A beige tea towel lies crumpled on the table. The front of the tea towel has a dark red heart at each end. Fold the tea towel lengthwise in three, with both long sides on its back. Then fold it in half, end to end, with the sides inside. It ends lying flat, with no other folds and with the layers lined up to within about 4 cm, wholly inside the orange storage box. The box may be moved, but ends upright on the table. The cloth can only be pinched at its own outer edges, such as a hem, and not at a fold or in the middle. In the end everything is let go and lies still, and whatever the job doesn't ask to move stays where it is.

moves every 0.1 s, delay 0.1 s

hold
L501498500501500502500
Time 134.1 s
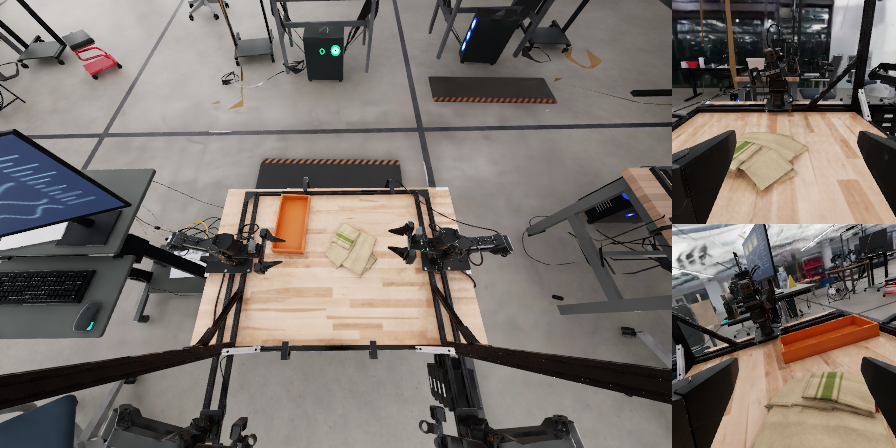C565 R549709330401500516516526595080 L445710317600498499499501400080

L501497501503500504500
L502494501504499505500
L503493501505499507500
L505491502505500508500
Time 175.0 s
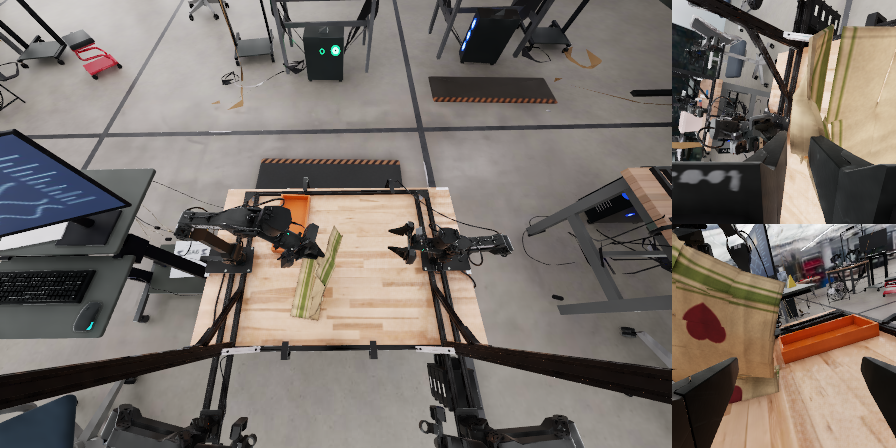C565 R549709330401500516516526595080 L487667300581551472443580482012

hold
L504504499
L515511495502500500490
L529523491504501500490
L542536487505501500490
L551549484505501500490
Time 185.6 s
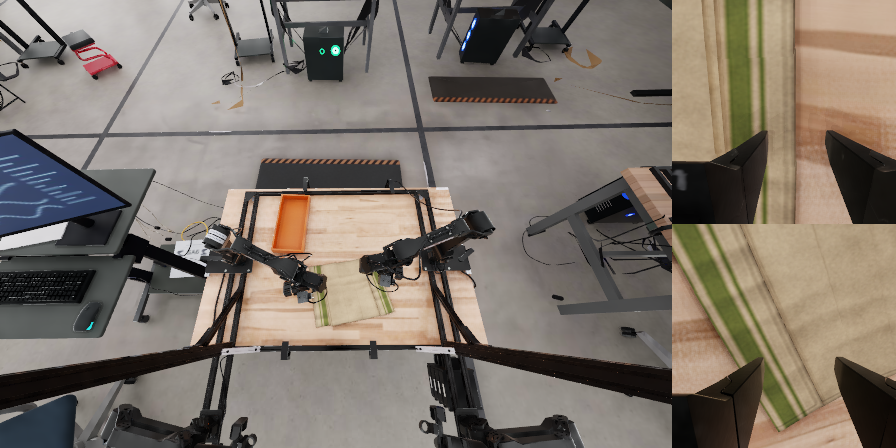C565 R535739298477596487403478509046 L467752285519596479402516485037

R500510493502489493500 L503500498500498500500
R500506496501494496500 L502500499
R500505496501495497494
R500507496501493496494 L501501499
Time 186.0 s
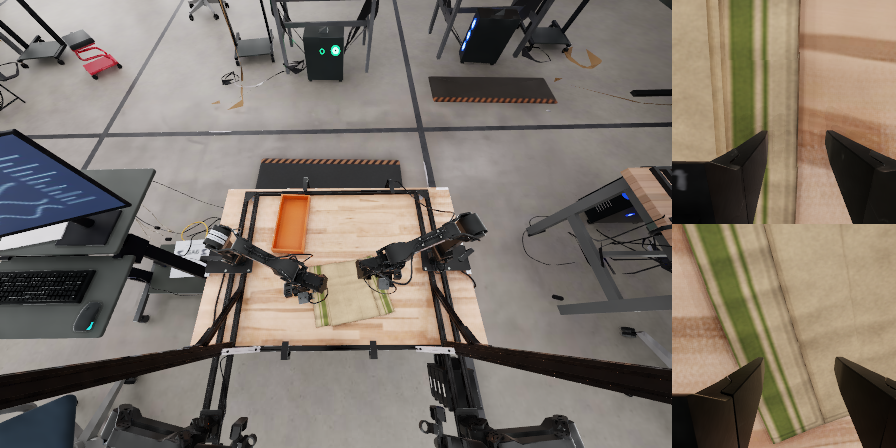C565 R536742296485598487401485498045 L468752284519596479403516483037

R500508496501492495500 L502500499
R500507495501493495500
R500505496501495496500 L502500499
R500504497501495497500 L501501500500499499500
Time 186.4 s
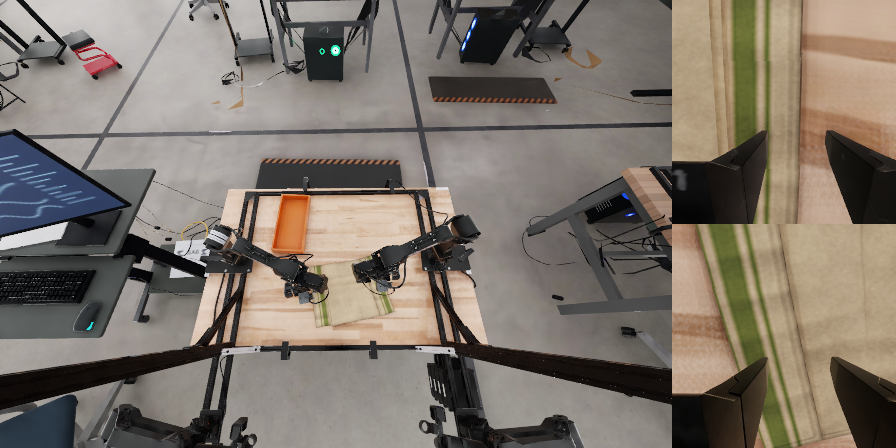C565 R536745294493599487401492488040 L469752284519596479403516483037

R500505498501496497500 L501500500
R500505498500496497500 L501500500
R501504497500496497500
R500504497500496498500 L501500499500499500500
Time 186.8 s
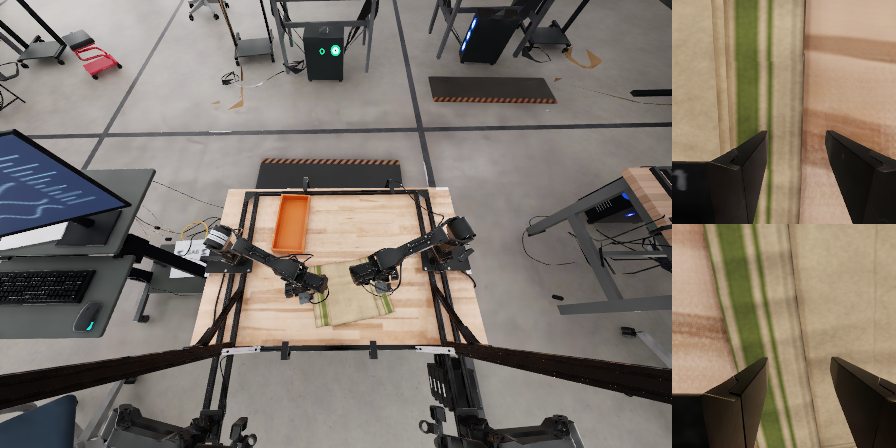C565 R536747293498599487402496483040 L469752284520596479403516482037

R500504498500496498500
R500504498500496497500
R500503498500496497500 L501500500
R500502498500497499500
